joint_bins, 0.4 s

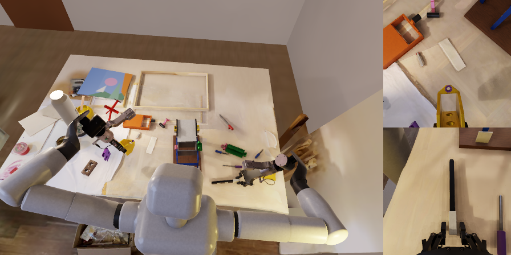R joints 1 89 -19 -103 38 -10 73, 283 -282 20, -9 68 -73, 99 15 2, 22. L joints 3 120 -6 -114 -86 61 -32, 356 318 150, 20 -17 -97, -65 -76 0, 42. Camera -195 -36 1152, 57 1 -82, 6 -100 3

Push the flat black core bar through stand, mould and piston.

108 126 149 128 127 129 129 0 128 128 128 128 128 128 128 108
